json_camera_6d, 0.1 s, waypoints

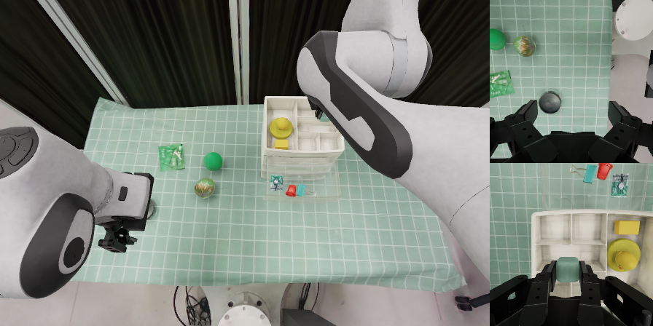R 204 -126 666, 0 39 92, -100 -2 1, 27. L -231 116 567, 3 39 92, -4 92 -39, 85. Camera 869, -1 -38 -92
{"right": {"position": [0.204, -0.126, 0.666], "rotation": [-0.026, 0.919, -0.392, -1.000, -0.024, 0.010], "gripper": 0.027}, "left": {"position": [-0.231, 0.116, 0.567], "rotation": [0.998, 0.028, -0.048, -0.044, 0.921, -0.388], "gripper": 0.085}}

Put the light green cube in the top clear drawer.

{"right": {"position": [0.174, -0.074, 0.634], "rotation": [-0.023, 0.923, -0.383, -1.000, -0.017, 0.020], "gripper": 0.000}, "left": {"position": [-0.231, 0.116, 0.567], "rotation": [0.998, 0.028, -0.048, -0.044, 0.921, -0.388], "gripper": 0.085}}
